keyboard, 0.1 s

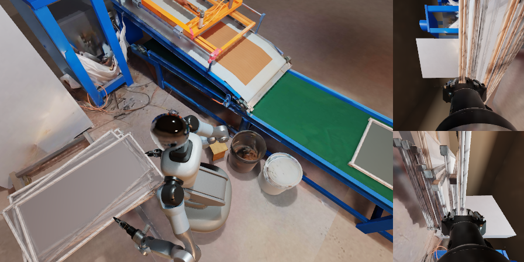R -397 1487 688, -99 1 -15, -1 -100 1, 39. L -549 1481 214, -85 2 53, 1 100 -2, 27. Camera 1947, 0 85 52, 100 0 0

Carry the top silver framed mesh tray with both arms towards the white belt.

R> a4 s2 x6 L> x27
